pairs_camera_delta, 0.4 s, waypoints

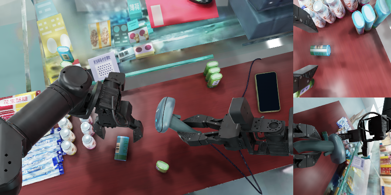R 110 92 871, -79 2 61, 39 -74 54, 34. L -86 129 965, -2 58 82, 99 10 -5, 92. Camera 1014, 0 -36 -93

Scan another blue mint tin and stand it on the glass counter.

R: position x=+0 y=+0 z=+0 grip=-34 | L: position x=+2 y=+5 z=+14 rotation rx=-2.4 ry=-1.0 rz=-0.3 grip=+1
